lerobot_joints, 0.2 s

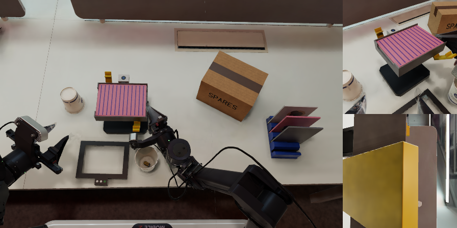R joints 47 104 43 62 19 -91, 378 4 164, 89 45 -1, 1 1 100, 2. L joints 11 43 48 -34 42 22, 277 229 250, 75 -54 -38, -58 -81 0, 49. Camera 8 -11 957, 41 -6 -91, -2 -100 6
{"right_j1.pos": 46.9, "right_j2.pos": 104.1, "right_j3.pos": 42.6, "right_j4.pos": 61.8, "right_j5.pos": 19.1, "right_j6.pos": -91.3, "right_grip.pos": 3, "left_j1.pos": 10.8, "left_j2.pos": 42.7, "left_j3.pos": 48.5, "left_j4.pos": -33.6, "left_j5.pos": 41.5, "left_j6.pos": 21.8, "left_grip.pos": 56}

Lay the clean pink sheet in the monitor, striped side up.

{"right_j1.pos": 46.9, "right_j2.pos": 104.1, "right_j3.pos": 42.7, "right_j4.pos": 61.6, "right_j5.pos": 19.1, "right_j6.pos": -91.4, "right_grip.pos": 2, "left_j1.pos": 10.8, "left_j2.pos": 42.7, "left_j3.pos": 48.5, "left_j4.pos": -33.6, "left_j5.pos": 41.5, "left_j6.pos": 21.8, "left_grip.pos": 57}
